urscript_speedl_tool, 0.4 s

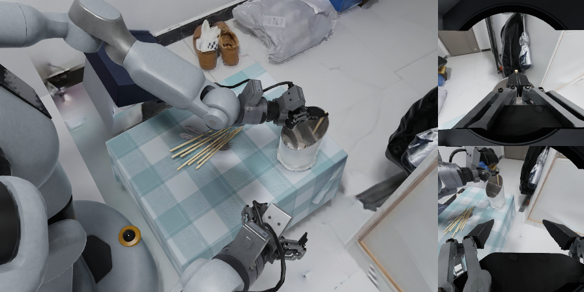R 142 783 291, 52 60 61, 77 -1 -64, 98. L 280 841 601, 96 25 11, 11 0 -99, 4. Camera 1042, 0 86 51, 100 0 0

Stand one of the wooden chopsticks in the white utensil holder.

speedl(in_tool([0.000, 0.000, 0.000, 0.00, 0.00, 0.00]), a=5) # right
rq_move(0) # right
speedl(in_tool([-0.001, 0.000, 0.000, 0.00, 0.00, 0.00]), a=5) # left
rq_move(255) # left
